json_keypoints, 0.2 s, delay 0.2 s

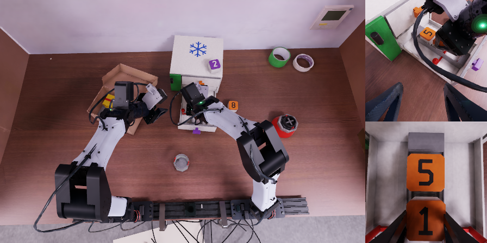R 420 -44 51, 47 -5 -88, -11 -99 0, 40. L 383 108 150, 42 -66 -62, -85 -53 0, 48. Camera 29 34 894, 36 -1 -93, -2 -100 0
{"right": {"points": [363.1, -37.9, 156.7, 423.3, -14.6, 51.2, 416.8, -73.9, 51.3]}, "left": {"points": [332.8, 187.5, 225.4, 353.9, 90.0, 150.4, 411.9, 126.5, 150.5]}}

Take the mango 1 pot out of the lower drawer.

{"right": {"points": [354.0, -64.2, 224.7, 414.7, -43.4, 121.3, 414.0, -83.8, 120.7]}, "left": {"points": [332.9, 187.5, 225.3, 354.1, 90.2, 150.3, 411.6, 126.4, 150.4]}}
